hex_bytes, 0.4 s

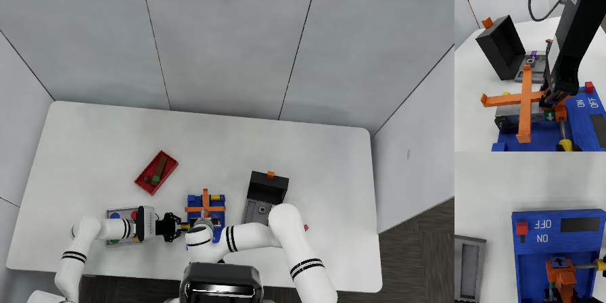R -65 1236 265, -1 92 39, -100 0 -3, 14. L -137 1266 245, 74 65 16, 2 21 -98, 15. Camera 1323, 0 93 37, 100 0 0

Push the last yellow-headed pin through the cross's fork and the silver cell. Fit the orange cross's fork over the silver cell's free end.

8017FD800800800800FFF87A80488D800800800D64
